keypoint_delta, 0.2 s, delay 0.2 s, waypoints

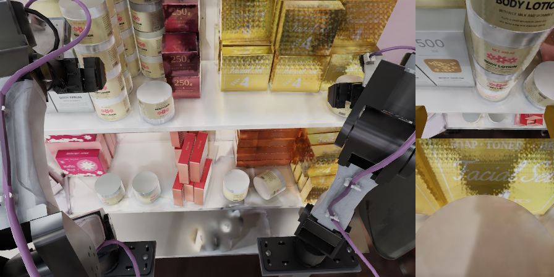R 381 510 625, -9 50 86, 99 0 10, 93. L -277 369 507, -3 57 82, 100 -1 4, 93. Camera 567, 0 75 67, 100 0 0

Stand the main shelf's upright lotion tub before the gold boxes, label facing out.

R500500499505499502496500499 L500500500
